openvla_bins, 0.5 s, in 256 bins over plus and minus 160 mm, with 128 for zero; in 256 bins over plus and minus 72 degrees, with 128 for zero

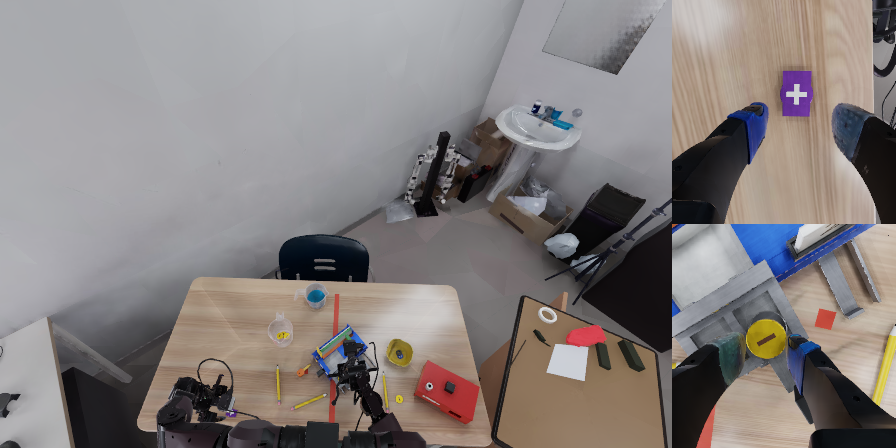R 50 512 1087, -6 34 94, 99 -10 10, 25. L -367 623 1039, 39 67 63, -18 73 -66, 40. Camera 1238, 1 -67 -74

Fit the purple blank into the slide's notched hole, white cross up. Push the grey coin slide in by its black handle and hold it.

128 132 134 127 127 127 112 128 128 128 128 128 128 113
